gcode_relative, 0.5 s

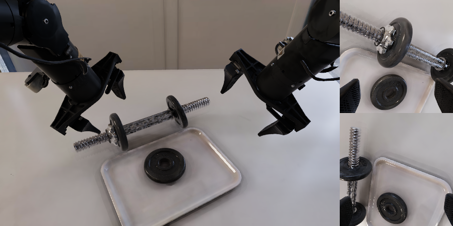R 371 -156 159, 37 29 -88, -65 -60 -46, 100. L 378 112 153, 35 -22 -91, 74 -53 42, 78. Camera -2 -16 460, 77 1 -64, 0 -100 -2

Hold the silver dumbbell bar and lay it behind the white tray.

T1 G91 G1 X40.8 Y23.2 Z-4.3 A5.7 B6.2 C-8.1 S99.8
T2 G91 G1 X36.7 Y-28.4 Z-5.6 A-4.0 B4.4 C10.3 S78.0
